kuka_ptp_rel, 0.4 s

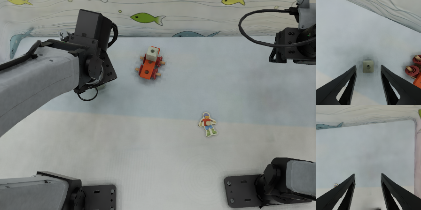R joints -13 79 63 -56 -1 -6, 288 -290 138, 30 -5 -95, -12 -99 1, 58. L joints -16 83 43 -26 -16 -36, 310 185 59, 45 15 -88, 38 -93 4, 55. Camera -8 50 574, 40 -5 -92, -7 -100 3

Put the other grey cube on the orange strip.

R: PTP_REL {A1 -3.89, A2 1.50, A3 1.92, A4 -2.13, A5 -0.99, A6 -4.93}
R: GRIP(58.4)
